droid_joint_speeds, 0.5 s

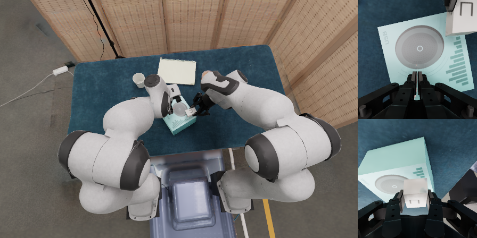R joints 3 -1 8 -148 54 130 0, 389 -57 161, -13 60 -79, -97 -24 -2, 34. L joints 5 -1 -27 -149 -21 152 25, 419 71 138, 2 -18 -98, -96 -28 3, 3. Camera -2 40 1146, 33 -1 -94, -6 -100 -1

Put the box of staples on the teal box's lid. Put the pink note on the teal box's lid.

[0.01, 0.11, 0.02, 0.04, 0.05, 0.06, -0.06, 1.00, -0.01, 0.09, 0.00, 0.00, 0.03, 0.09, -0.02, 0.99]
